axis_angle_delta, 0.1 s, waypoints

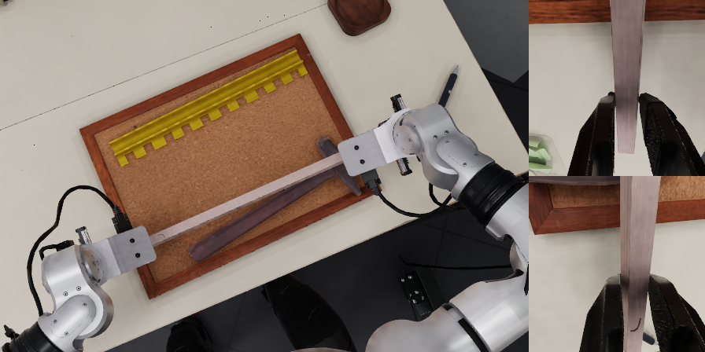R 273 -291 67, 23 1 -97, 97 2 23, 18. L 264 176 64, 13 8 -99, -99 0 -13, 17. Camera 136 -35 850, 19 -8 -98, -39 -92 0

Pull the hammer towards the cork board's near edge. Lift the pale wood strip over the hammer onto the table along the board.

right position: -4.2 -0.1 0.0; rotation: 0.13 0.99 0.03 4.3; gripper: 0.4
left position: -4.6 -0.1 0.4; rotation: -0.01 0.95 0.30 1.2; gripper: 0.2
